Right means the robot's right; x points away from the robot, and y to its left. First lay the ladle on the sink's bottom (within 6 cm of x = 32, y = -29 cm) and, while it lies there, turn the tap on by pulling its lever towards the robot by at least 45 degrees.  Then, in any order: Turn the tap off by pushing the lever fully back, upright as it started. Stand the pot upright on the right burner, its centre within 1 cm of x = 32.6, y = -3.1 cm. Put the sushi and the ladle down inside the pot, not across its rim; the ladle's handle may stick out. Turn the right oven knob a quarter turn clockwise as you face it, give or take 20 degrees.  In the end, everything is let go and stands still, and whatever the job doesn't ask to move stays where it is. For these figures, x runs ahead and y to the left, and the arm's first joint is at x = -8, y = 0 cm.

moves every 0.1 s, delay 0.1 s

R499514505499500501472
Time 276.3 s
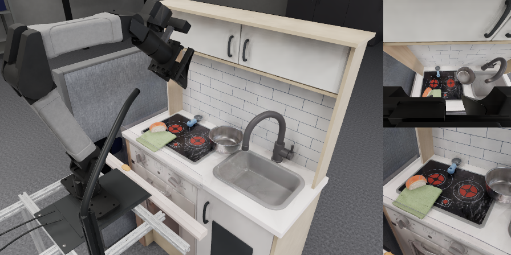C532 R491595461552568553571500430074

R498528510499499501472
R497543513498500502485
R495543509496500504506
R495546509496501504500
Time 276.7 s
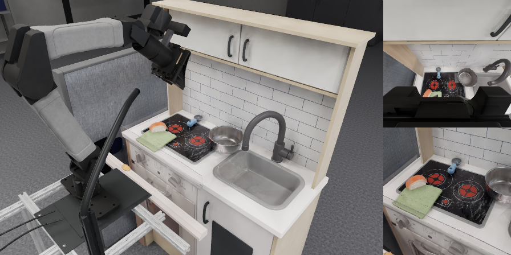C532 R491599464551567554572500431047

R499547512497502503500
R498558514496501504500
R497551509495501505500
R499548511495502505500
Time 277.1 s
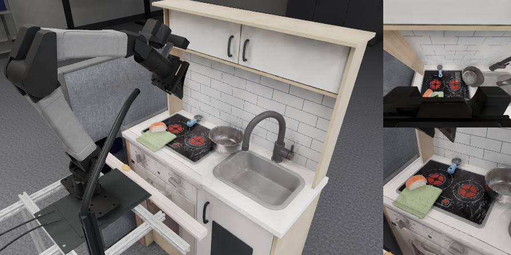C532 R490610468550568553573500432046

R501546515496502504500
R501551519496501504500
R503556521495499504500
R506553523496498504500
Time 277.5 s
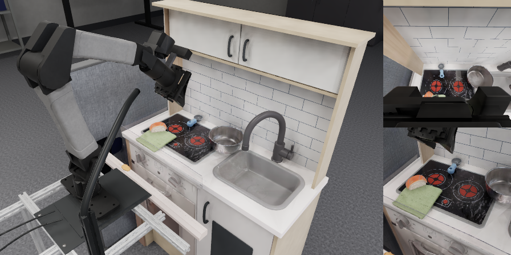C532 R491619473548570553574500433046

R508546525498497502500
R505535518499497502500
R504528517499496501500
R504523517499496501500
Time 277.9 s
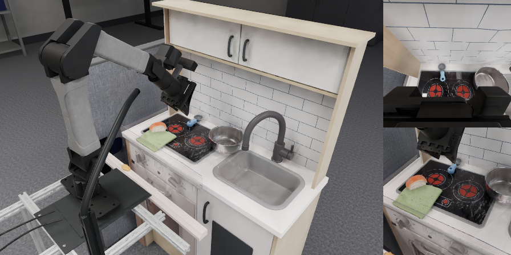C532 R495630480547572552574500433046

R503524518498495502500
R503521517498495502500
R501516517499495501500
R500514515500495501500
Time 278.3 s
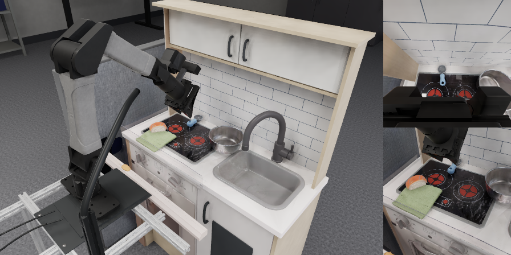C532 R497635483546572552575499434046

R498514514500495502500
R498516512499495502500
R498516512498495503500
R498517511498495503500
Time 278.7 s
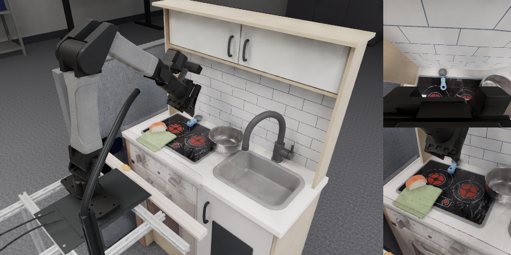C532 R499635486546571553576499435046

R496515509498495503500
R494514506498496503500
R493514504498496503500
R493514504498496503500
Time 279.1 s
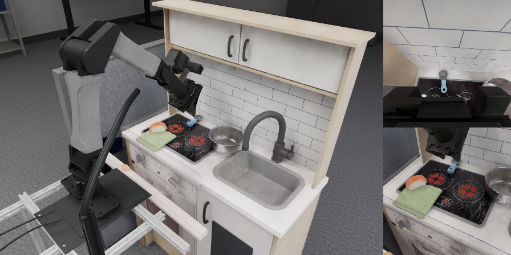C532 R500636488545571554577499436046

R493514504498496503500
R493514503498497503500
R494512502498497503500
R496507502
R498503501
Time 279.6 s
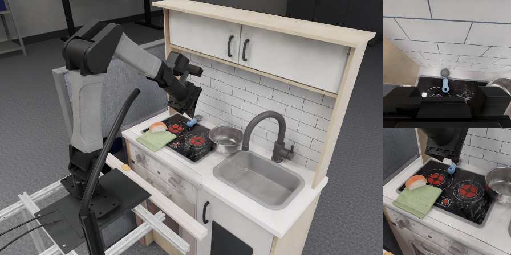C532 R499639489543573554578500438046

hold
hold
hold
R506505509502499498500
R510510517503498496500
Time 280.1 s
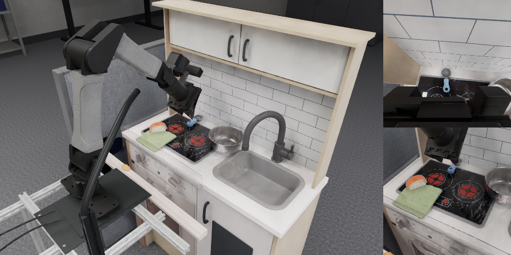C532 R498639489542573554579500439046

R511511519504498496500
R510513516503498497500
R509510512502499498500
R509508511
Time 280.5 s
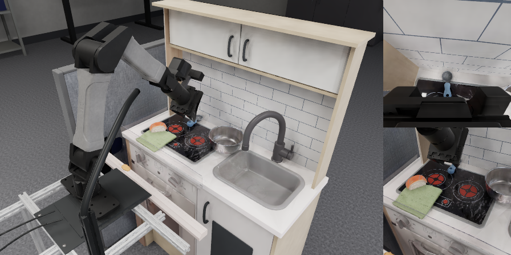C532 R500645493541572556580500441046

R507504507501500499500
R505505505
R504505504500500500500
R503507503
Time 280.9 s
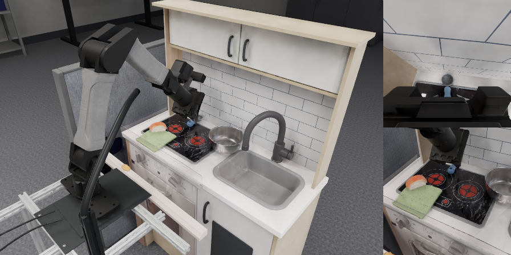C532 R502647495541572556581499441046

R503509502499501501500
R502509501
R503508502
R502505501
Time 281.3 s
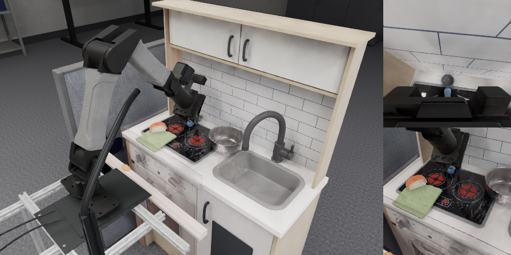C532 R502650496541573555581500441046

R502502501
R502499501
R502499501
R502500501
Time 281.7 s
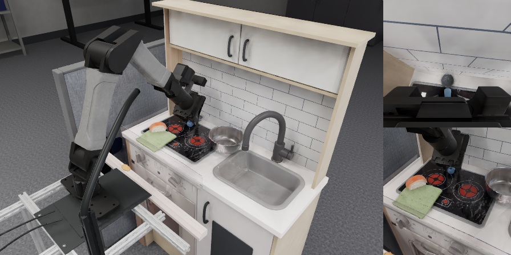C532 R503651496541573555581500441046

hold
hold
hold
hold
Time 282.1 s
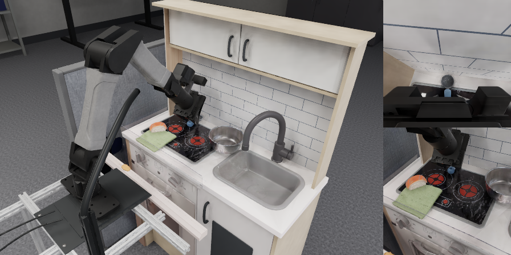C532 R503651496541572555581500441046

hold
R500500499499500501460
R500500499500500501460
R500500499500500501468
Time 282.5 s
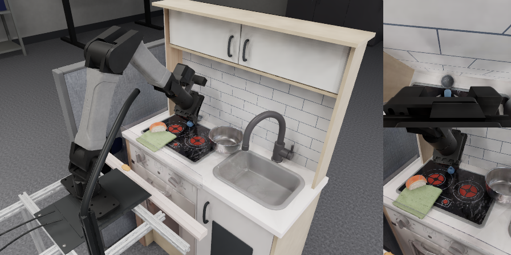C532 R503651497541572556581500441024

R499501497499500501484
R499501497499500501484
R499501497499500501484
R499501497
R499501497
R499501498
R499501498
R498501498
R498501499
hold
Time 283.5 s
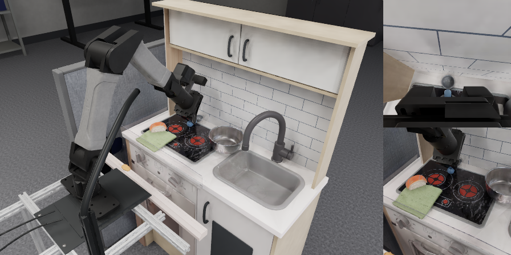C532 R503651497541572556581500441016

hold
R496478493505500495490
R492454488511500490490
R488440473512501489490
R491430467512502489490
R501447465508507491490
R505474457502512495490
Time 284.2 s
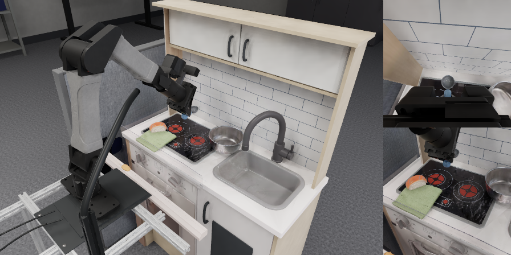C532 R499635489546564562580500441015

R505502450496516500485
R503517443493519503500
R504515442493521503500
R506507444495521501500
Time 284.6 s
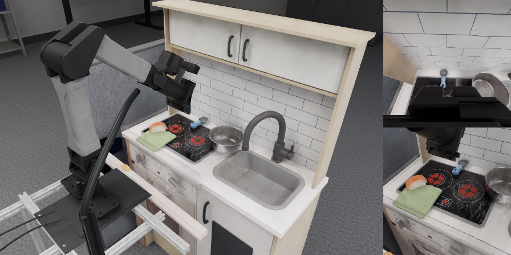C532 R500632478553564556573499432000

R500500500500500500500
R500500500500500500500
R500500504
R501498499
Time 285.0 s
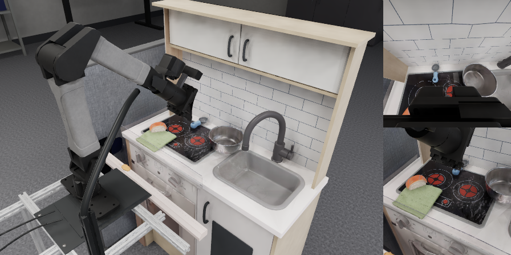C532 R501633472556566550568499426000

R501497499
R501498500
R501503512499499500540
R501507522498499501540
R501510529498499502538
R500508521498500502516
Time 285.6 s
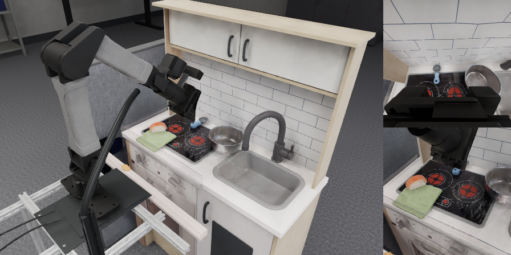C532 R501634475554568550569499428037

R500506515
R502505512498502501500
R502506514
R501506513498502501500
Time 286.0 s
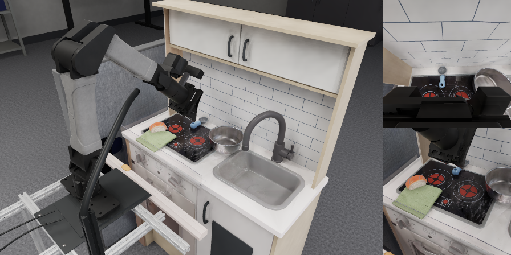C532 R501637481551570551571500429046

R501506510498502500500
R502505508498502500500
R503504508498503500500
R503504508498503500500
